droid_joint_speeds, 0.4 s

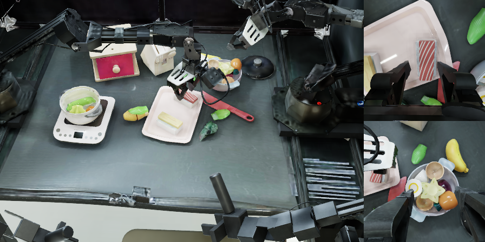R joints -29 -50 58 1 36 -2, 120 -244 193, 33 62 -72, 89 -47 0, 47. L joints 4 56 -56 0 89 38, 48 -104 45, 1 2 -100, 82 -57 -1, 45. Camera -916 -147 980, 67 4 -74, 5 -100 -1

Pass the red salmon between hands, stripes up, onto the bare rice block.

[0.00, 0.00, 0.00, 0.00, 0.00, 0.00, 0.31, 0.00, -0.90, 1.23, -0.03, -0.77, 0.02, 0.34]
